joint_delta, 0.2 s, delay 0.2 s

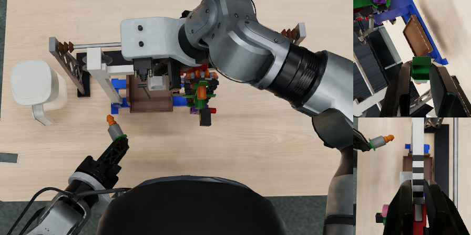R joints -93 -28 57 9 27 57 63, 290 51 256, -5 48 -87, 100 7 -2, 11. L joints -9 78 -73 -41 58 43 2, 184 117 143, 72 -41 -57, -38 46 -81, 18. Camera 109 20 821, 18 0 -98, 2 -100 0

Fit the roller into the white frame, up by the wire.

R486498493508496488504489 L504523512590469347765482
